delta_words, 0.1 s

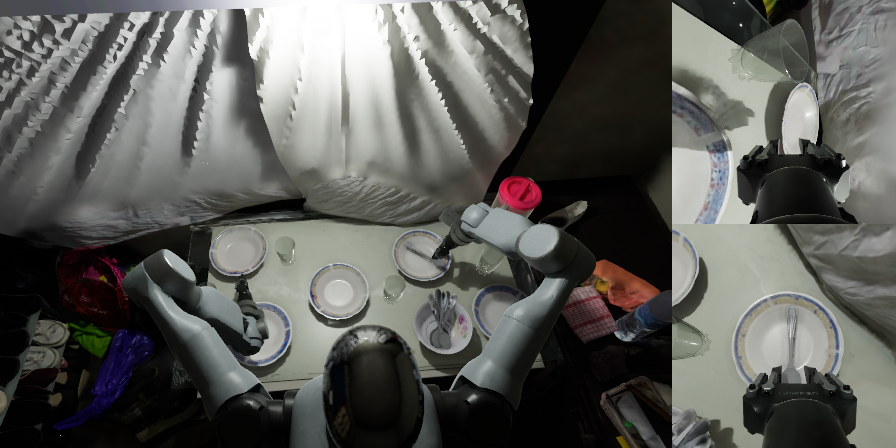R 335 1275 682, -21 97 16, 60 0 80, 35. L -331 1275 587, -25 54 80, -17 -84 51, 31. Camera 1352, -1 84 54, 100 1 0

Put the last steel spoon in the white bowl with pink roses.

R left 28 down 29 away 18 cw 1 open 1 L right 0 open 1
